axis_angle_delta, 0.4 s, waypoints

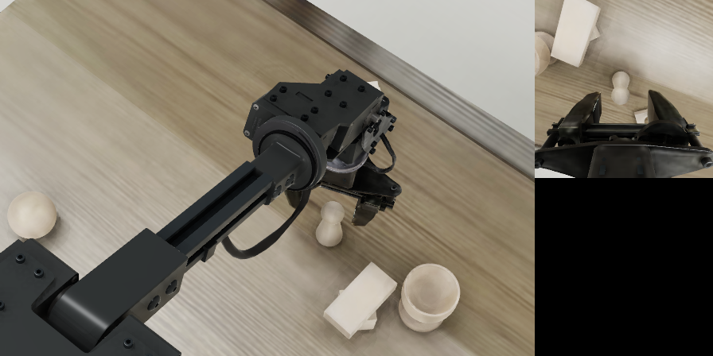R 356 6 79, 1 2 -100, -32 95 1, 44. Camera 83 -136 750, 34 26 -90, 61 -79 0

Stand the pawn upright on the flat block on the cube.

position: 0.2 -0.3 -3.1; rotation: -0.36 -0.11 0.93 0.3
